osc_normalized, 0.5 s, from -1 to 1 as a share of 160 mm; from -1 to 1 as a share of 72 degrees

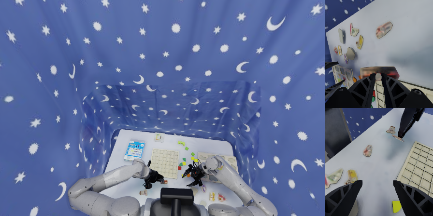R 250 -114 96, -28 62 -73, 88 47 6, 56. L 244 51 92, -5 -62 -78, 18 76 -62, 10. Camera -58 62 1242, 64 2 -77, 5 -100 2

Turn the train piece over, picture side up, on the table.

[-0.161, -0.286, -0.204, -0.366, -0.182, 0.148, -0.65, -0.169, 0.063, -0.198, 0.388, -0.078, -0.112, 0.93]
